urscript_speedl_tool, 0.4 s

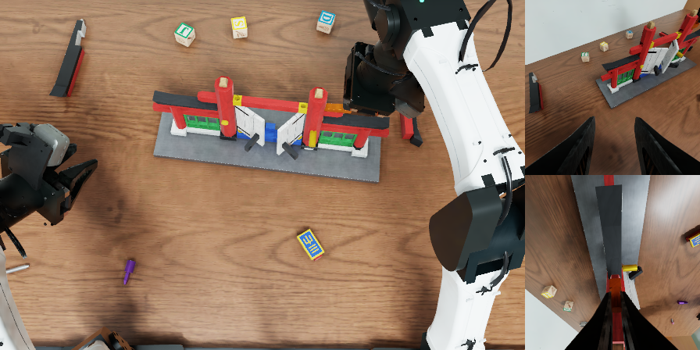R 151 696 370, -21 98 4, -12 1 -99, 11. L -254 665 260, 51 50 70, 80 0 -59, 41. Camera 885, 1 94 33, 100 -1 0

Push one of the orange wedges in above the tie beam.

speedl(in_tool([-0.020, -0.002, 0.006, 0.00, 0.00, 0.00]), a=5) # right
rq_move(255) # right
speedl(in_tool([0.000, 0.000, 0.000, 0.00, 0.00, 0.00]), a=5) # left
rq_move(143) # left
